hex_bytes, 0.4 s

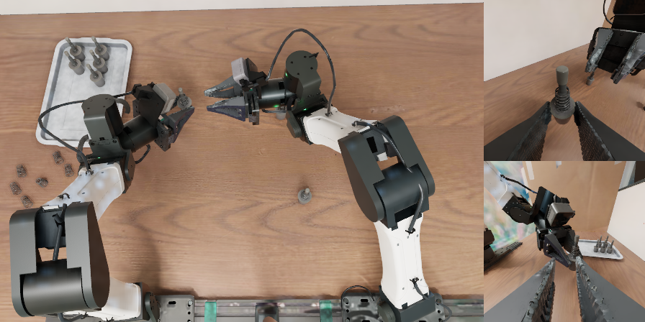R -83 716 376, -99 0 -12, -12 1 99, 31. L -148 754 383, 68 33 65, 70 -3 -71, 26. Camera 895, -3 94 33, 100 3 0

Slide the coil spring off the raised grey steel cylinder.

7FB7FB7FC7F18047FAAD58027DE7F480A8077F5D6D
